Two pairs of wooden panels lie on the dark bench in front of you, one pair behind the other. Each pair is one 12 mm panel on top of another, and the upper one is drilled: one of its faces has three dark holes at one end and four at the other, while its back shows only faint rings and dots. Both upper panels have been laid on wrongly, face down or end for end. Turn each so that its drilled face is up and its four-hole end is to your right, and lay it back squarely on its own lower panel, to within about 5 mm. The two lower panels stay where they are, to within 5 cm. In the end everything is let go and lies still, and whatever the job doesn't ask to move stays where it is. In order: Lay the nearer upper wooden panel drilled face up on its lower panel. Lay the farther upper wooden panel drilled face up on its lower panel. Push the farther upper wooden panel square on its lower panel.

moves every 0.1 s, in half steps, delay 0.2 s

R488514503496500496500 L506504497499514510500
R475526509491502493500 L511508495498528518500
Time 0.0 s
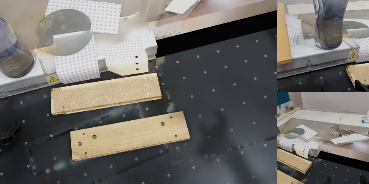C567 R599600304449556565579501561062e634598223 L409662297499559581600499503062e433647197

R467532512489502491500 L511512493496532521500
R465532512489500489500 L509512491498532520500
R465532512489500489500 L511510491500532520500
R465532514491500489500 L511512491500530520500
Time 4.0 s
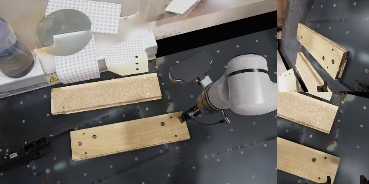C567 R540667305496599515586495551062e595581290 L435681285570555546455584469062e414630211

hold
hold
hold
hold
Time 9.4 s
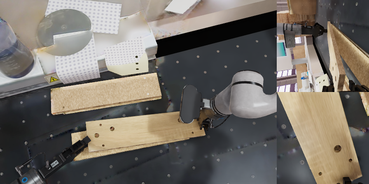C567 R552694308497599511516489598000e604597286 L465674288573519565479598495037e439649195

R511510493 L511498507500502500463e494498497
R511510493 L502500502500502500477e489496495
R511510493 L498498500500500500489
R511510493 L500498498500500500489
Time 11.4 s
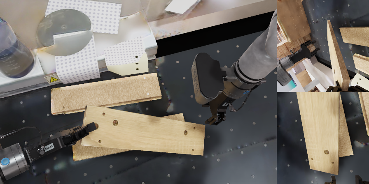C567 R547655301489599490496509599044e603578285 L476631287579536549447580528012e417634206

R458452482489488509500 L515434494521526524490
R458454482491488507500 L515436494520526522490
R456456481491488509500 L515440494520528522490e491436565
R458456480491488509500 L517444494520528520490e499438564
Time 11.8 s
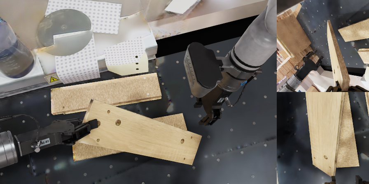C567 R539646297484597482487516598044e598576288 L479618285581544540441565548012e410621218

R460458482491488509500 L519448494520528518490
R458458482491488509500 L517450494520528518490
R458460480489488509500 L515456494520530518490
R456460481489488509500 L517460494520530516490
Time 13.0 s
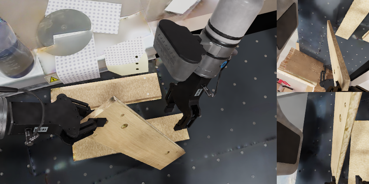C567 R519627288475589463465527590044e580573292 L486601281579558517460529587012e413596239

R489492495498498502500e494486497 L500494502
R489492495498496502500e494484497 L502494502
R488488499498498504500 L502494504
R490490499 L502494504
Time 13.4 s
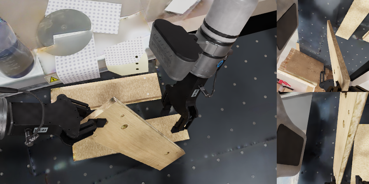C567 R517625287475588460462529588044e578572292 L485601281579558517460529587012e412595238

R494496501 L502494504
L502494504
L502494504
L502494504
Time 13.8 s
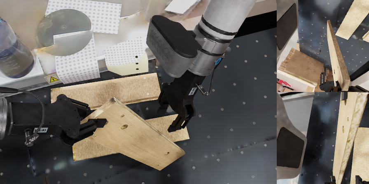C567 R515624287473587460461529587044e577571292 L485601281579558517460529587012e412595238

L500496502
hold
hold
hold
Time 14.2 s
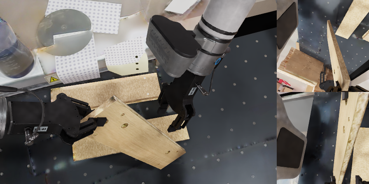C567 R515624287473587459461529587044e577571292 L486601281580558518460529587012e412595238

R493518493500500500490
R486536485500500500490
R484546482498500502493
R484546482
R484546482
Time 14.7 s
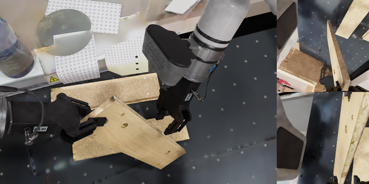C567 R514628285474588459461529587036e578573293 L486601281580558518460529587012e412595238

R484544480
R491526489498500502465
R496510496498500502465 Le495492494
R498502500500502500478 Le495492494
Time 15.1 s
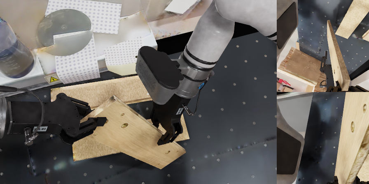C567 R511636281473587459460529587029e579578294 L486601281580558518460529587012e412595238

R496500500500500500489
R498500500500500502489
R498500500500500502489
L500502500500500500515
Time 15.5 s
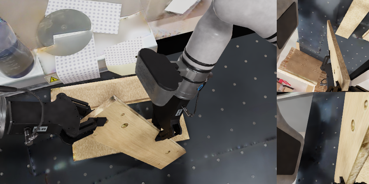C567 R511637281473587459460529587012e580578294 L486600281580558518460529587012e411594237

L500500500500500500515
L500502500498500502512
L498506498
L498506498
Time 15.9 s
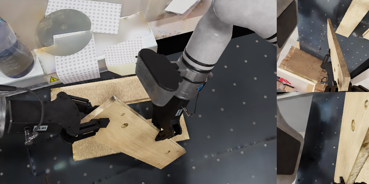C567 R511637281473587459460529587012e580579294 L486600282580557518460529587024e411594237

L496508496
L496510496
L473492491498500502536
L448474485498500502536
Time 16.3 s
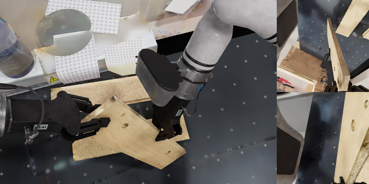C567 R511637281473587459460529587012e580579294 L486599282580557518460529587025e411593237

L436464485498500502524
L457478491498500504506
R503496510500518498490 L451496493488488503500
R504494520500534498490 L435508495478476500500e475478454
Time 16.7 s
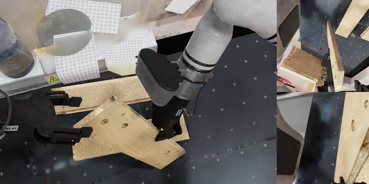C567 R511637281473587459460529587012e581578294 L478594280580557518461529587061e409588235

R505494528502540498490 L425524498474470501500e470484445
R501496530500540500490 L428532502476470501500
R497498528500540502490 L434542503476472499500
R495500529498540500490 L438550503474472499500
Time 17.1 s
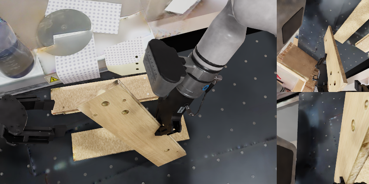C567 R511636285465587466482530594012e587577292 L466595280578559522448540576061e405585228

R491502529498538500490e527504491 L444556504474472499500
R489504531496540502490 L446558506475474497500e486510461
R487506528496540504490 L451560507477474496500e486512461
R487506530496540504490 L451560507479472496500
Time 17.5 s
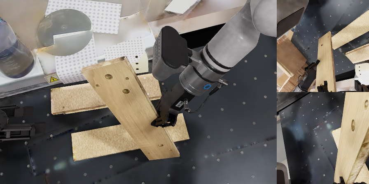C567 R509636290456586475509532594012e593576290 L455603282575561527437553557061e402587222

R485506530495538507490 L456562507479474496500
R487508532495538507490 L458566507479476496500
R485510530493538507490 L462564506479478496500
R483510528493538507490 L462564506479478494500
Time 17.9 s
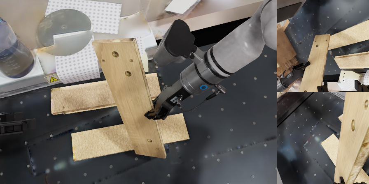C567 R506637296447583486534537586012e599577287 L446614284571562533430561537061e400591216

R483510528493538509490 L464562506481478494500
R483510528493536511490 L466564506483478494500
R483514528491536511490e515516494 L470562505483480494500
R483516528489536511490e512518497 L472560503483480494500
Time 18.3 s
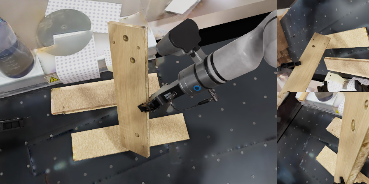C567 R502639301439579496554545571012e602577285 L439625287568563537428567518061e400595213

R480518524489534513490 L472556505483480494500
R480518522489534513490 L474556503483482494500
R478518522490534515490 L476554503485484494500
R478518522490532517490 L478552502485484494500
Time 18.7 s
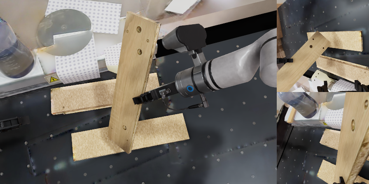C567 R499642306433574507567555550012e605579284 L433636289565564541430572500061e400599211

R480522520490530517490 L478550502487484493500
R480524518488530517490 L480548502487484495500
R479524514488528519490 L482546502487484495500
R479526512488528519490 L484542502489486495500
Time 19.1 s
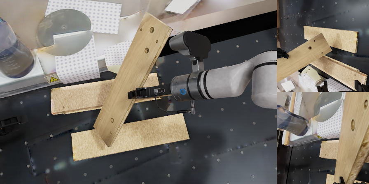C567 R495647311428568518570567525012e606582284 L428644291563564544434574486061e401603211

R481532506488528521490e506602495 L484542500489488493500
R480534502488526521490e506626485 L486540500487488493500
R485542496484526522490 L488536499489488495500
R485542494482528522490 L492532501491490495500
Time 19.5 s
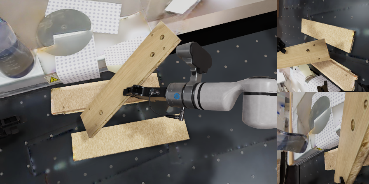C567 R491652315424558529562578504012e607596283 L424652293561565546439575474061e401605211

R487542487482528524490 L492532497491492495500
R488540481483526526490 L492530499492492497500
R493542471483526528490 L494526501492492497500
R496542462483526528490e483618365 L494524499494494497500
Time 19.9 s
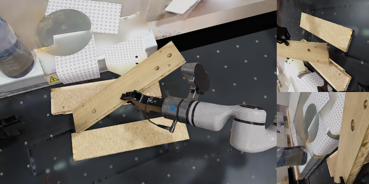C567 R489660314422550538547586483012e607621273 L421657294559565548444576466061e402607211

R498540448481524530490 L496522496494494497500
R500536442479524532490 L498520496494496497500
R500520464488514521490e477544380 L501514494
R505520469492512515490e476524390 L502512496496500498500
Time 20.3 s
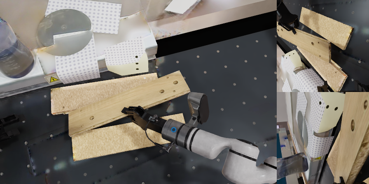C567 R490669305421540546526590466012e604641249 L419661295558565550448576461061e402608212

R504518463490514519490 L504510496
R505528455490512517490 L503510494496500498500
R504512479495508511490 L503508494
R502508484e488500459 L503506494
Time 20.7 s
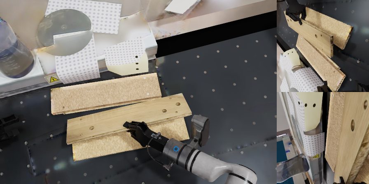C567 R491675297420534550512590458012e601646227 L418662295557565550450576459061e403609213

R500506480e490498461 L505506493
R502510480 L505506493e504510500
R500508484 L503506494
R500504486 L507508493
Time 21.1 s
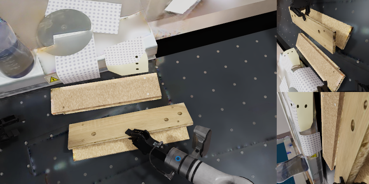C567 R492678293421533551509589456012e600645218 L418663295557565550450576458061e403609213

R501504488 L507506493498500500500
R501504490 L507504493
R501502490 L503506492
R501504490 L503506494
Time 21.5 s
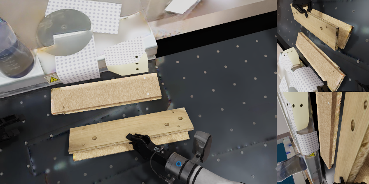C567 R492679290421533551508589456012e600645215 L418663296557565550450576458061e403610213

R499502492e494498485 L503506494
R497500494e493500487 L503506494
R496496498 L503504494
R496496500 L505504493
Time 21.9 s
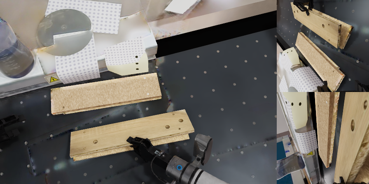C567 R493680288421533551509590457012e601644213 L418663295557565551450576458061e403610212

R496496500 L505504493
R496496500 L505504493
R496496500 L503506494
R496496500 L503506494
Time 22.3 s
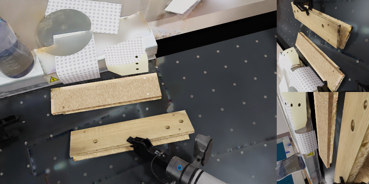C567 R493680288421533551508589456012e600644213 L418663295557565551450576458061e403610212

L505504493
L505504493
L503504494
L503506494
L503506494
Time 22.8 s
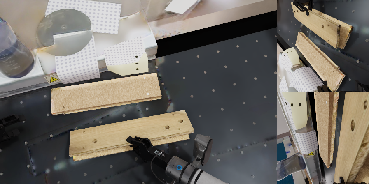C567 R493680288421532552508589456012e600644213 L418663295557565550450576458061e403610212

L505504493
R496510500 L505504493
R492518501502500498490 L505504493
R494520501 L503506494
R498512502 L503506494
